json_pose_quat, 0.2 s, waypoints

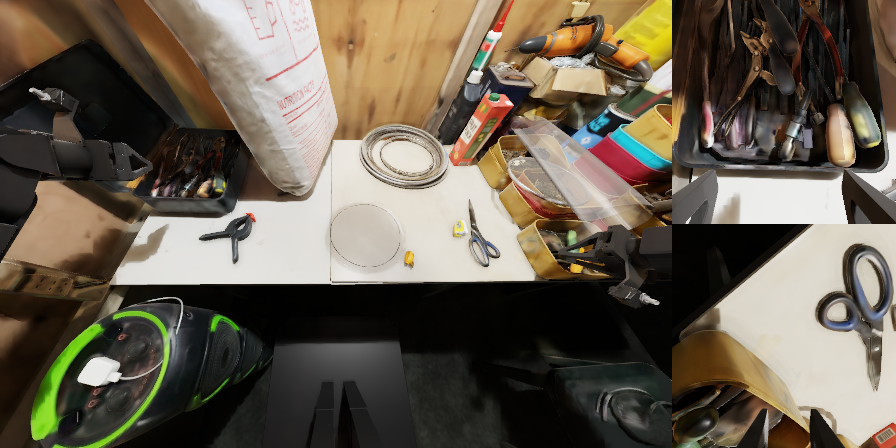R 364 -519 115, 32 17 -93, 53 78 32, 22. L 544 458 219, 67 0 -74, 1 -100 0, 67. Base. Camera 220 26 512, 51 -3 -86, -2 -100 2
{"right": {"position": [0.364, -0.519, 0.115], "rotation": [0.130, 0.304, 0.934, 0.131], "gripper": 0.022}, "left": {"position": [0.544, 0.458, 0.219], "rotation": [0.001, -0.934, -0.002, -0.358], "gripper": 0.067}, "base": [0.000, 0.000, 0.000]}

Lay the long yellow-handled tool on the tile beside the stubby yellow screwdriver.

{"right": {"position": [0.366, -0.638, 0.117], "rotation": [0.160, 0.364, 0.903, 0.166]}, "left": {"position": [0.543, 0.457, 0.220], "rotation": [0.007, -0.933, 0.005, -0.360], "gripper": 0.068}, "base": [0.000, 0.000, -0.001]}
